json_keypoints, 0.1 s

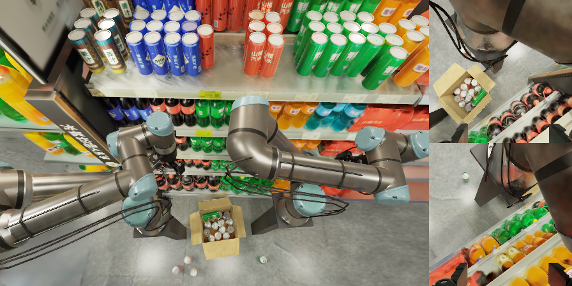R 113 -505 1156, 10 19 -98, 60 77 21, 88. L 173 215 1159, -7 8 -99, 66 75 2, 87. Camera -155 48 2001, 45 -3 -89, -6 -100 0
{"right": {"points": [100.5, -527.3, 1273.6, 80.9, -546.2, 1144.9, 145.1, -462.9, 1167.9]}, "left": {"points": [181.2, 205.0, 1278.7, 208.5, 255.1, 1160.2, 137.3, 174.5, 1158.5]}}

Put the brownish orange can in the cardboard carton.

{"right": {"points": [44.4, -564.3, 1177.1, 13.1, -556.3, 1049.6, 97.6, -496.0, 1078.1]}, "left": {"points": [139.2, 140.4, 1184.2, 167.0, 199.1, 1069.9, 76.7, 140.9, 1068.6]}}
